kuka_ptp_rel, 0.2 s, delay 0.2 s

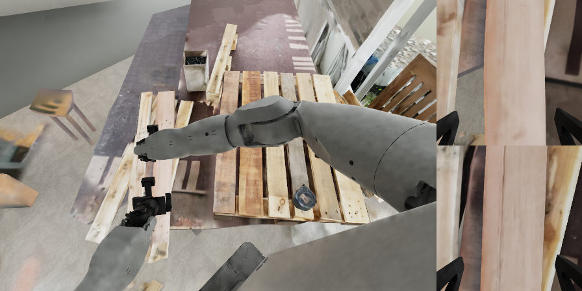R joints -52 -19 87 56 -124 4 -59, 687 -110 91, 39 -26 -88, -58 -81 -2, 88. L joints 33 34 -78 -85 61 29 -20, 528 20 76, 46 -33 -82, -60 -80 -1, 90. Torso joints -57. Base. Head -42 60. Camera 185 5 913, 37 -34 -87, -68 -74 0

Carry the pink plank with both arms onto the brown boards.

R: PTP_REL {A1 0.62, A2 1.18, A3 -0.96, A4 -1.95, A5 1.00, A6 -0.65, A7 0.39}
R: GRIP(89.9)
L: PTP_REL {A1 -0.18, A2 -0.19, A3 0.29, A4 0.34, A5 -0.80, A6 -0.11, A7 0.42}
L: GRIP(89.4)
